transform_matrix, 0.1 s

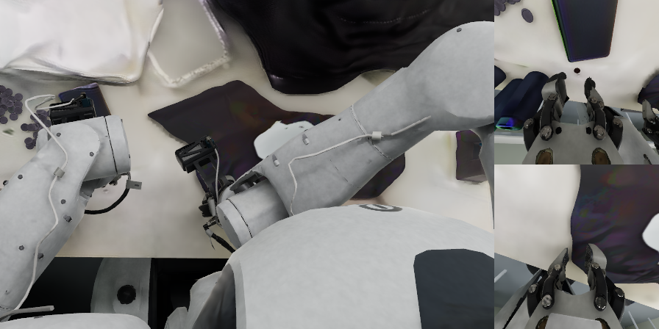R 193 40 41, 21 6 -98, 48 -88 6, 32. L 221 258 52, 0 0 -100, 24 -97 0, 31. Camera 110 203 858, 17 -26 -95, -3 -96 26
right matrix: 0.851 0.479 0.215 0.193 0.479 -0.876 0.056 0.040 0.215 0.055 -0.975 0.041; gripper: 0.032
left matrix: 0.971 0.241 -0.005 0.221 0.241 -0.971 0.001 0.258 -0.004 -0.002 -1.000 0.052; gripper: 0.031

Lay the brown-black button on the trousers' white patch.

right matrix: 0.824 0.522 0.221 0.203 0.517 -0.852 0.084 0.022 0.232 0.045 -0.972 0.066; gripper: 0.038
left matrix: 0.971 0.241 -0.004 0.221 0.241 -0.971 0.002 0.258 -0.004 -0.003 -1.000 0.052
